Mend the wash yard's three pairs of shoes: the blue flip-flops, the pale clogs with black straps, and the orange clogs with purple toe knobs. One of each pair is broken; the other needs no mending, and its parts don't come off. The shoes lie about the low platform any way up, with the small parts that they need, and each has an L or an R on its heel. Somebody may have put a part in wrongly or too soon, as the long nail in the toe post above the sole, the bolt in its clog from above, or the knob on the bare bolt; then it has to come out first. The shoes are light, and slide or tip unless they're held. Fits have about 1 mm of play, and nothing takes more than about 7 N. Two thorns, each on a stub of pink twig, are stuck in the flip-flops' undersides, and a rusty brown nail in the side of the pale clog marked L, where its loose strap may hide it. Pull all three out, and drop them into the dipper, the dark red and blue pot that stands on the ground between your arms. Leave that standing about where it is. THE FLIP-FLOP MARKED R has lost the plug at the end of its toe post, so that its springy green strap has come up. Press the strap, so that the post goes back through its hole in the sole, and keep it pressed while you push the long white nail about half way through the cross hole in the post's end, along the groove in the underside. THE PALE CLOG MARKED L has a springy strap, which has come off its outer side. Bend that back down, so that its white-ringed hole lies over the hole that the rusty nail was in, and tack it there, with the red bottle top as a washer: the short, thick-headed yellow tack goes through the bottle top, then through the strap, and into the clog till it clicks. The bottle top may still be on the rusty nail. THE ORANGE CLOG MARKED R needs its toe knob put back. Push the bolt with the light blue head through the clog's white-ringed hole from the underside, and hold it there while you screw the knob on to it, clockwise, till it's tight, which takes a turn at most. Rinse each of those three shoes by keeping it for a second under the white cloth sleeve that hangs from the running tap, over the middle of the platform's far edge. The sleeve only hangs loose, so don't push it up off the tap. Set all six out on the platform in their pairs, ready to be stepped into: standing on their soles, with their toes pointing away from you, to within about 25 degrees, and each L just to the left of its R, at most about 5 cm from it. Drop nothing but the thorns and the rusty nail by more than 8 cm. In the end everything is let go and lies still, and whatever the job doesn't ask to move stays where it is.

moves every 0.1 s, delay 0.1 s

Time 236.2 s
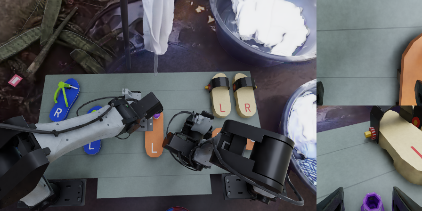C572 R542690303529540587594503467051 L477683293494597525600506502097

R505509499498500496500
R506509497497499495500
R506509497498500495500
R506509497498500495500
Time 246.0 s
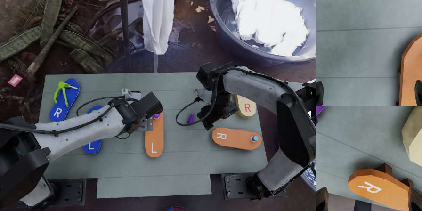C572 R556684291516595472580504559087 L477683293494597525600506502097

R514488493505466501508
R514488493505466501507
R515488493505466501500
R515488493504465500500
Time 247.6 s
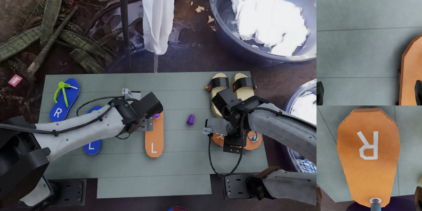C572 R570684280525597494518501598097 L477683293494597525600506502097

R504502500
R504500500
R503499502
R503498501
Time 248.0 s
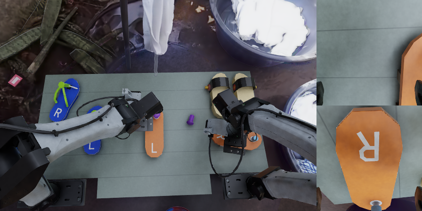C572 R570685279524597494518501598097 L477683293494597525600506502097

R502498502
R502498502
R502498501
R501498501
hold
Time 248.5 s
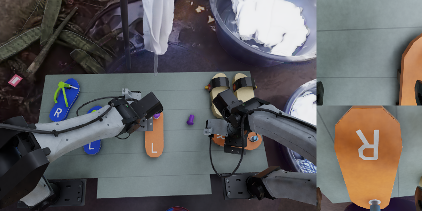C572 R571685280526597495516501599097 L477683293494597525600506502097

hold
hold
hold
R502506499500500500500
R505513497499499499500
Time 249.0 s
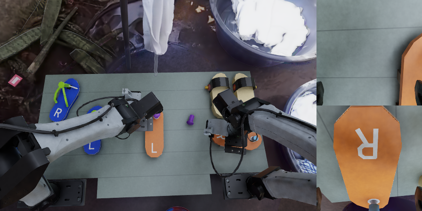C572 R571685280526597496515500599097 L477683293494597525600506502097

R506512496
R507514494497499498500
R506516495497499498500
R506517494497500498500
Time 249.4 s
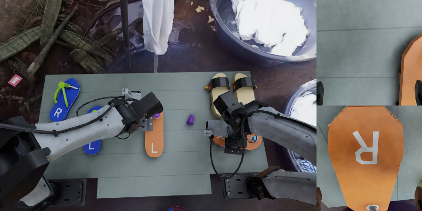C572 R572689280526597497514499599097 L477683293494597525600506502097

R506514494497500499500
R505511495497500499500
R504510496
R503511497498501499500
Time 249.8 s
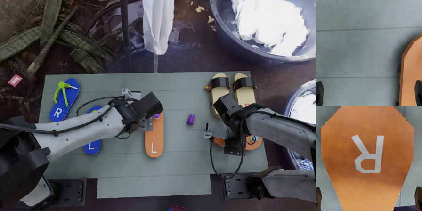C572 R573692279526597497513499599097 L477683293494597525600506502097

R503512498
R504511498
R504509497
R504506496
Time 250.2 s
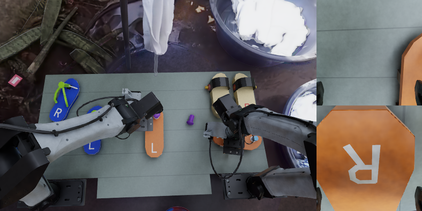C572 R573694280526597498514499599097 L477683293494597525600506502097

R503504495
R503504496
R502504496
R502504496
R502503497
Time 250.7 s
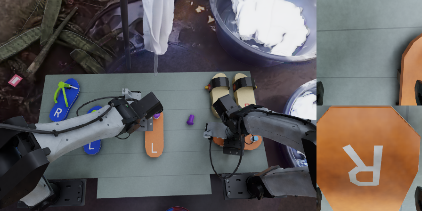C572 R573695279526596496514500599097 L477683293494597525600506502097

R501502498
hold
hold
R500500500501500501460
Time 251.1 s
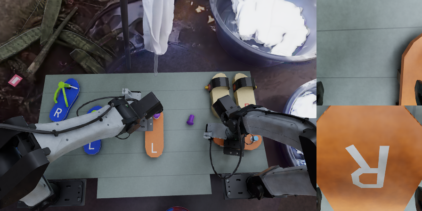C572 R573696279527596495514501599097 L477683293494597525600506502097

R500500500501500501460
R500499500500500501460
R499499500500500501460
R499499501501500501460
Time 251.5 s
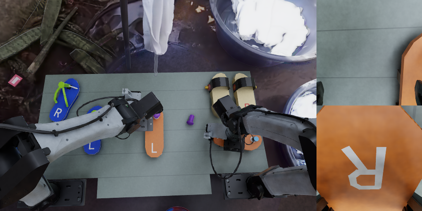C572 R574696279527596496514500599070 L477683293494597525600506502097

R499499501501500501460
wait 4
R495488509504502502490 L511491499496498494500
R492478518508504503490 L523483497493497489500
R484468520512504502490 L531475494487496485481
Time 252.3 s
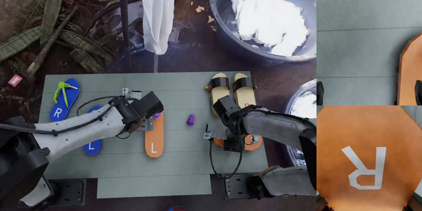C572 R574695278527596495514501599070 L479680293497597523600503503097

R476462523516504501490 L531473489482495484481
R465468518518501498490 L526475490482495486476
R457475514519499496490 L523480491483495488485
R461481512517500497490 L518488492486496492493
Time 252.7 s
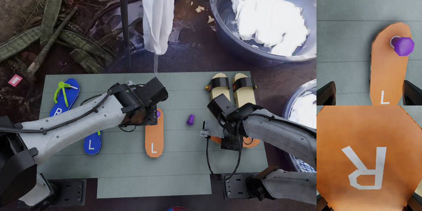C572 R565686281529595507511489599070 L487669292509599510599490507065

R462483511517500498490 L513495493488497494495
R460484510517498497490 L509501494490497497495
R454483509518495497490 L506503496491497498500
R466485510515498499490 L505505497493498499500
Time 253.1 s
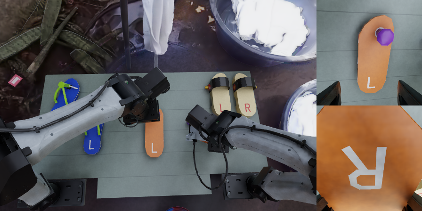C572 R553683281532592521503477597070 L490665292514599504598486510061

R466485510515498500490 L506505494492498498500
R462484509516497499490 L508505491490498497500
R452482508517494499490 L510504490488498496500
R464484508514496500490 L509506492490498497500
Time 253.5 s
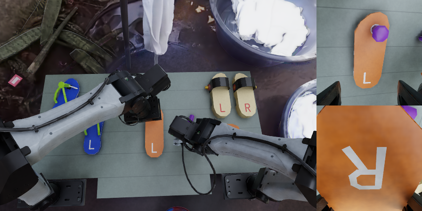C572 R543681282533588533496466594070 L492663291517599500598483512061

R464484508515496500490 L511501491488498495483
R460483507516495499490 L514495490486497493483
R450481506518493499490 L519489490484496491492
R462483506515495501490 L515495492487497493500
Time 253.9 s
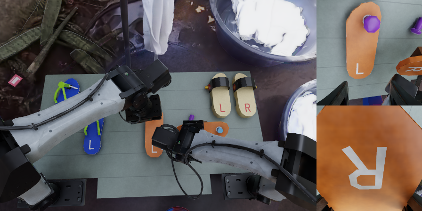C572 R532678282533583545487457589070 L495658289523597492596478515044

R463483507516495502490 L515495492487497494500
R460482506516494500490 L514493492486497495500
R450480504518492500490 L517488494485497493500
R447479504519491500490 L516489496487497493500
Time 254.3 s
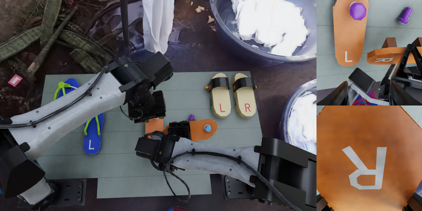C572 R521676283532577556480448583070 L499652288529594484595474519044

R447478504520491500490 L514492496488497494500
R448478504520492500490 L511495496489497496500
R463482504516494502490 L509501496491498498500
R466483503514494503490 L508506494492499498500
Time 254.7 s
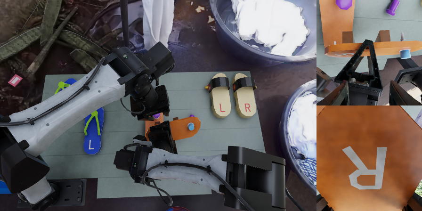C572 R508673283529567568470438573070 L502647288535591480593469522044

R467483502513494502490 L507510492492499499500
R464484501512494501490 L507511490492499500500
R468485499511494501490 L507512490492500500500
R472486500510495502490 L507513489492500500500
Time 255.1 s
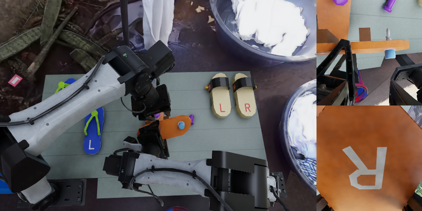C572 R501672283528561574466435567070 L503646287537591478592469524044

R475486499509495502490 L507513490493500500500
R479487499508496503490 L506513491493500501500
R482490499508496502490 L505516491493500501500
R483492500507497500490 L504518491493501501500
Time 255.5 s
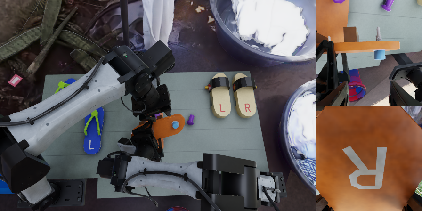C572 R497671283526559577463432564070 L503646287537590478592468525044

R482494500507497499490 L504521491493501501500
R481495500507497499490 L503523491493501502500
R483494499506497501490 L502523490493501502500
R485492498506497502490 L502521490493501502500
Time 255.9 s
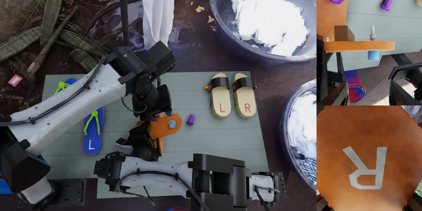C572 R495673284529556578459434563070 L504647287538590478591467524044

R487490498506497503490 L502519490493501502500
R487489498506497503490 L502517491493501502500
R488490498505497503490 L502517491493501502500
R488490498505497503490 L502517491493501502500
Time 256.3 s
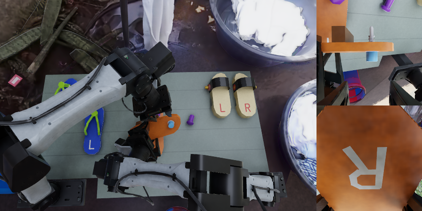C572 R494672284528555579459433561070 L504648287538590477591468525044

R491492499504498503490 L501515491494500502500
R495494500503499502490 L502509494497500501500
R498497501 L502502496
L502500497
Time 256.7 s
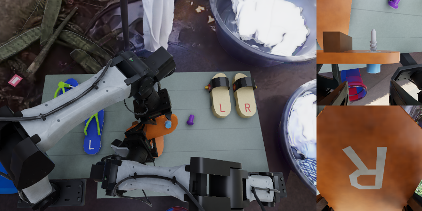C572 R492670283525553581459430558070 L504652285537589473592470526044

hold
hold
hold
hold
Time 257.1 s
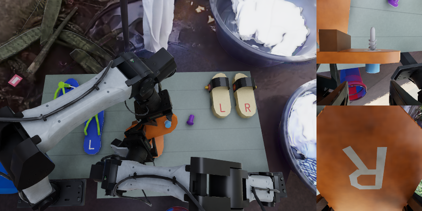C572 R492670283525552581460429558070 L504652285537589472592470526044

L501499500501498499500
L502497500503496498500
L504500498503496498500
L506499497503496497500
L505499498503497497500
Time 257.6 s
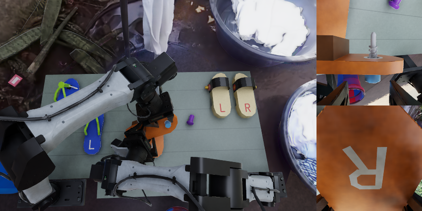C572 R492670283525552581460429558070 L506657284538589474591470529044

L502498499503498498500
L501497500503499499500
L502496500
L502497501
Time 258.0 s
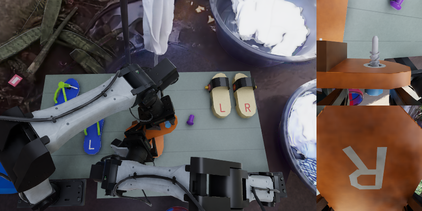C572 R492670283525552581460429558070 L508659283539588474590469530044

L501497501
L501498502
L502499503
L502499503
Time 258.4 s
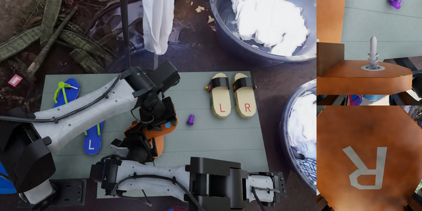C572 R492670283525552581460429558070 L509661283539588474590468530044

L501498503
L499498503
L499498503
L499498503
L499498503
L499498503
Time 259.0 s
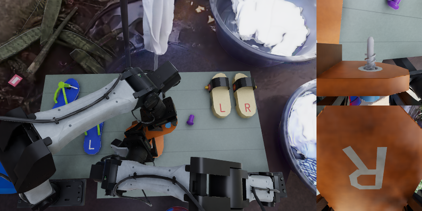C572 R492670283525553581460429558070 L509661283539588475590468530044

L499498502
L500498501
L500497501
L500497501
L500497501
L500497501
L500497501
L500497500
L500497501
L500497501
L500497500
L500498500
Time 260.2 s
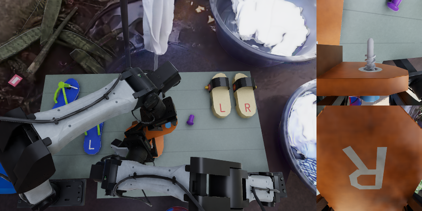C572 R492670283525553581460430558070 L509661283539589476590468529044

hold
hold
L500500500499501499460
L500500500499501499460
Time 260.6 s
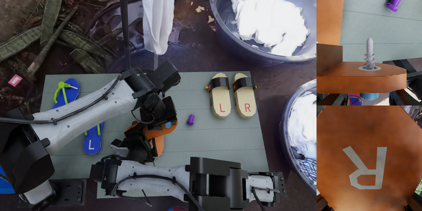C572 R492670283525553581460430558070 L509660283539589477590468529019

L500500500499500500481
L500501499499500500484
L500501499499500500484
L500501499499500500484
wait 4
L500499499
L500497499500500499490
L500493499
L500489498501500498490
L500487495
L500485493
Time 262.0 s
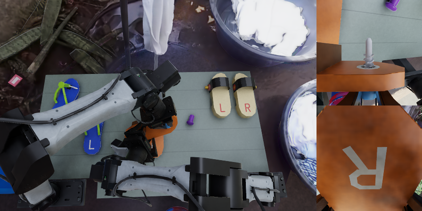C572 R492670283525552581459429558070 L509659283540589477590467529017

L500484488501499499490
R501502499 L500483484
R501502498 L500486487
R501502499 L500488489
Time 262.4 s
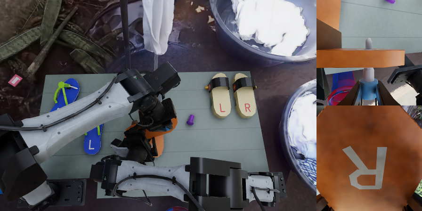C572 R492669284525551582459429557070 L509655279541588477589466529017

R501502499 L500490490
L500491489
L500491489
L500493492
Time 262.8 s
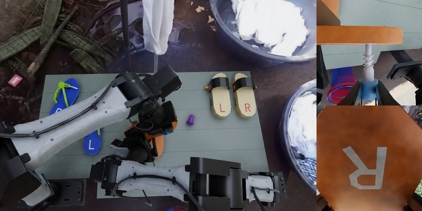C572 R492670283525553581459430558070 L509653277542588477589466529017

L500496492500499501490
L500500492500500502490
L500502490
L500501491
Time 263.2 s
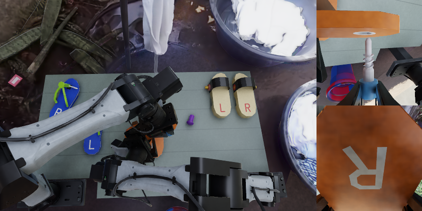C572 R492670283525553581459430559070 L509652275541588476589466529017

L499500494
L500498498
L500498499
L500498499
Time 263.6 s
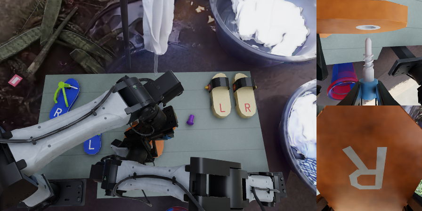C572 R492670283525553581459430559070 L509653273541588475590467529017

L500498499
hold
hold
hold
hold
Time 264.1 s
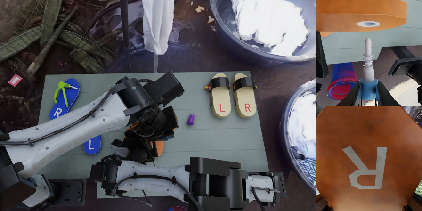C572 R492670283525553581459430559070 L509652273540588476590467529017

hold
hold
hold
L509491509
R500500500 L517483518501502499490
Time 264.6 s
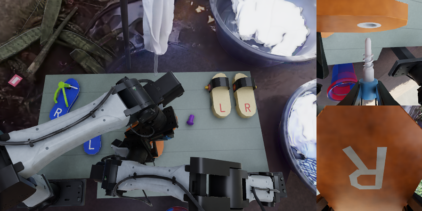C572 R492670283525553581459430558070 L509652273540589476590468529017

L518484518
R505501495499501502490 L517488523503503499490
R511502490499502503490 L513488525504505501490
R522504484498502504490 L509491524509508498490
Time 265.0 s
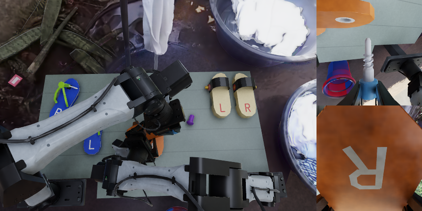C572 R494672283527552581459430558070 L514643277541589478590465527017

R527503478497503506490 L500499519512511496490
R525500479496503506490 L494505515511511497490
R527501485495508507490 L488509513513513496490
R531504490493512508490 L486507512517515494490
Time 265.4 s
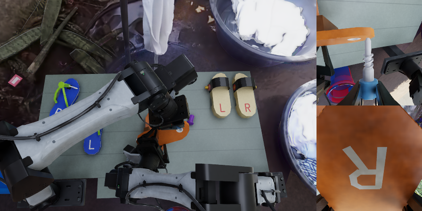C572 R504674278527554580461430560070 L515644280543589482590459513017

R520498497492514512490 L484507511519517493490
R506491503492515515490 L483507511520518493490
R499489506494513513490 L483510512520518493490
R499491505496509509490 L483512512520519494490
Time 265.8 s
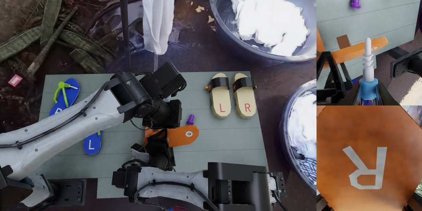C572 R509673278531560573476430567070 L512646281550586492586449490017

R496493502497506506490 L484512510520519494490
R495493500497504505490 L485511509520520493490
R495493500498503505490 L485510508519520493490
R495493501498502504490 L485510508519520493490
